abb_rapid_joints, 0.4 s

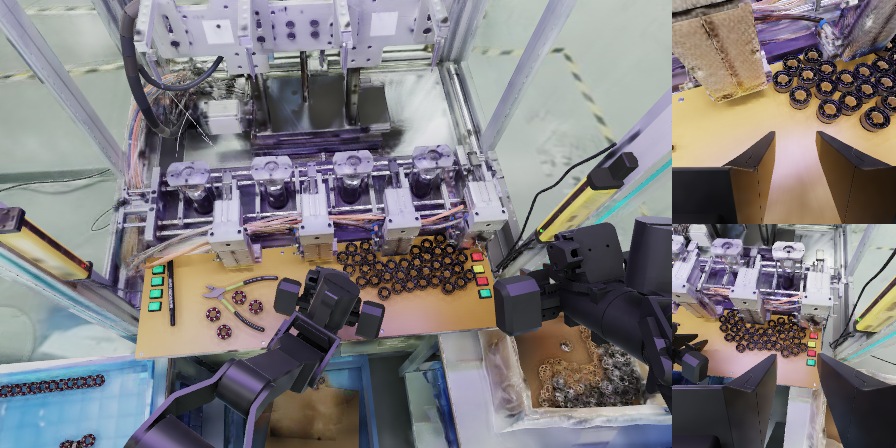R joints -7 67 59 -43 -9 -11, 320 -261 310, 64 9 -77, 13 -99 0, 29. L joints -37 126 56 24 -11 -11, 400 -9 56, 65 -25 -72, -36 -93 -1, 30. Camera 149 22 832, 45 -5 -89, -9 -100 1
T_ROB_R: MoveAbsJ [-6.8,67.3,59.3,-42.9,-9.4,-11.3], vmax, fine, tool0;
T_ROB_R: g_MoveTo 29.1;
T_ROB_L: MoveAbsJ [-36.7,126.2,55.5,23.7,-11.2,-11.1], vmax, fine, tool0;
T_ROB_L: g_MoveTo 29.9;

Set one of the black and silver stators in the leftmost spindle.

T_ROB_R: g_MoveTo 31.3;
T_ROB_L: MoveAbsJ [-48.3,131.4,64.2,21.0,-17.5,-17.4], vmax, fine, tool0;
T_ROB_L: g_MoveTo 30.4;
